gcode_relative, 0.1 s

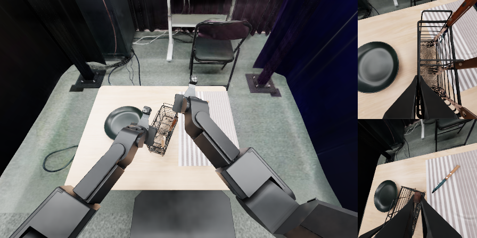R 582 14 202, 66 25 -71, 1 -95 -32, 12. L 487 147 128, 55 -18 -81, -31 -95 0, 5. Base. Camera 217 25 695, 50 0 -87, 0 -100 0

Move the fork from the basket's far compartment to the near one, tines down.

T1 G91 G1 X0.0 Y0.0 Z0.0 A0.1 B-0.1 C-0.1 S0.0
T2 G91 G1 X0.0 Y0.0 Z0.0 A0.0 B0.0 C0.0 S0.0
